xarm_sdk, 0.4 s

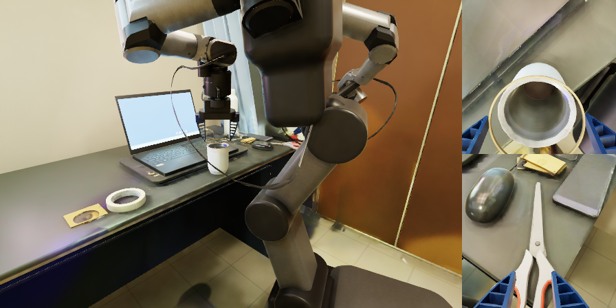R 43 -439 67, 73 20 -65, 26 -97 0, 31. L 225 -11 130, 7 -12 -99, -85 -53 0, 83. Camera -188 720 378, 42 -84 -35, -90 -44 0
right.set_servo_cartesian([43.1, -439.4, 67.1, -179.9, -49.3, 15.1])
right.set_gripper_position(258)
left.set_servo_cartesian([225.3, -10.5, 130.0, 179.9, -8.0, -57.8])
left.set_gripper_position(691)

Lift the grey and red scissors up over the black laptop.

right.set_servo_cartesian([81.8, -430.4, 47.5, -180.1, -49.0, 15.0])
right.set_gripper_position(265)
left.set_servo_cartesian([225.7, -11.6, 125.1, 179.8, -8.1, -57.8])
left.set_gripper_position(599)
